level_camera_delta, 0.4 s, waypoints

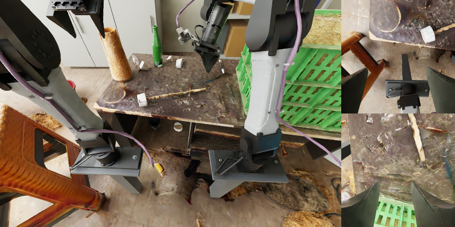R 142 307 513, -30 94 -16, 3 17 98, 46. L -254 147 456, 0 88 47, 100 1 -3, 87. Camera 917, -2 76 65, 100 2 0

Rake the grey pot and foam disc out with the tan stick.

R508601540512465558499
